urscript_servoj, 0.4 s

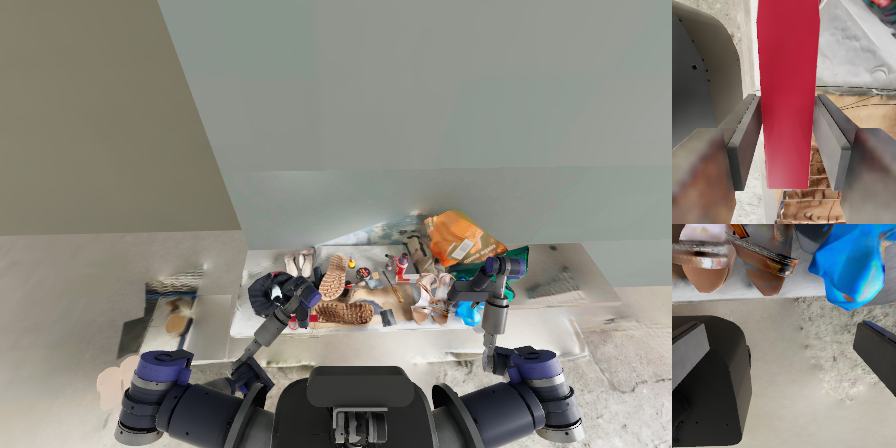R joints 118 -68 -67 -106 13 140 -4, 413 -484 211, 0 -1 -100, -2 -100 1, 90. L joints 59 103 -63 -84 -5 115 -139, 413 156 91, 0 -1 -100, 100 3 0, 28. Camera -108 40 1339, 65 -1 -76, -1 -100 1
servoj([2.0643, -1.1833, -1.1669, -1.8492, 0.2315, 2.4454, -0.0752]) # right
rq_move(1) # right
servoj([1.0360, 1.8001, -1.1044, -1.4738, -0.0933, 2.0136, -2.4305]) # left
rq_move(175) # left

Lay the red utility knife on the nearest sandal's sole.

servoj([0.8345, 1.8905, -1.0059, -1.1478, -0.1923, 1.8849, -2.5342]) # left
rq_move(255) # left
